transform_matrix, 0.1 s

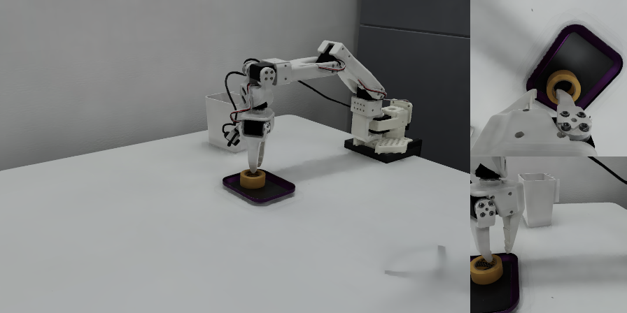R 275 -19 33, 0 -1 -100, 79 61 0, 23. Camera 738 603 340, -52 -77 -35, -83 56 0
matrix: -0.607 0.794 0.005 0.275 0.794 0.607 -0.005 -0.019 -0.007 0.001 -1.000 0.033; gripper: 0.023

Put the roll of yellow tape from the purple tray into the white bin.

matrix: -0.608 0.794 0.024 0.275 0.794 0.608 -0.007 -0.019 -0.020 0.015 -1.000 0.024; gripper: 0.000
